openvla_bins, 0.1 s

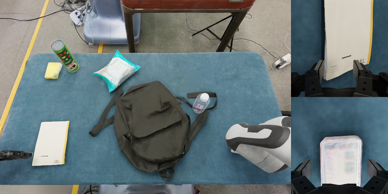R 444 220 819, 1 40 92, -97 -23 12, 85. L -530 260 776, 64 25 73, 77 -30 -56, 45. Camera 867, -1 -40 -92

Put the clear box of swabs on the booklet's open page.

128 128 128 128 128 128 255 128 128 128 129 128 129 134
